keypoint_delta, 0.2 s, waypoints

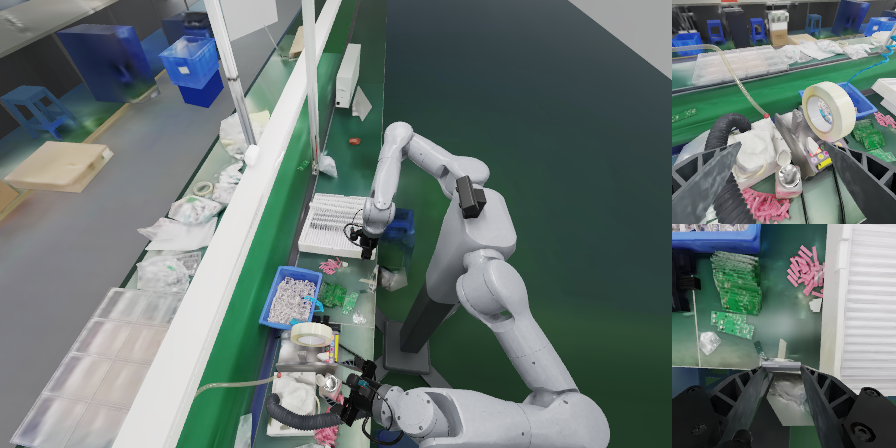R 111 963 621, -11 99 -7, 14 8 99, 31. L -3 828 161, -70 60 38, 47 -1 88, 78. Camera 1117, 0 77 63, 100 0 0

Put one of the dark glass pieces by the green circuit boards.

R500521441506502520500497491
